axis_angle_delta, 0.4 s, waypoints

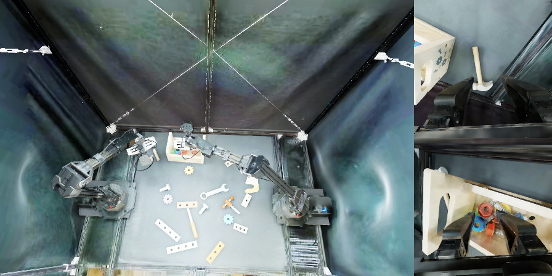R 303 149 54, 26 48 -84, 25 -87 -42, 40. L 253 323 99, 8 -5 -100, -44 90 -8, 52. Camera -213 -5 1246, 44 0 -90, 3 -100 2

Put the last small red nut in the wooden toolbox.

right position: -0.4 0.3 4.4; rotation: 0.84 -0.28 0.46 1.0; gripper: 4.1
left position: 0.0 0.0 0.0; rotation: -0.18 0.89 0.43 0.3; gripper: 5.2
